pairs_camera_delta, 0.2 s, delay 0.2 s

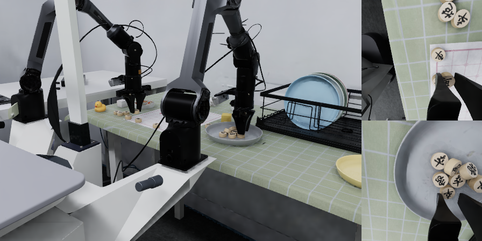R 198 27 1027, 1 95 30, 49 -26 83, 32. L -171 -44 1209, 2 95 31, 73 -23 64, 23. Camera 372, 0 -95 -30

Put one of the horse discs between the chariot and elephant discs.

R: position x=-1 y=+0 z=+0 rotation rx=+0.1 ry=-0.1 rz=+0.2 grip=-1 | L: position x=-7 y=+16 z=+4 rotation rx=+0.4 ry=-0.2 rz=+0.5 grip=-7
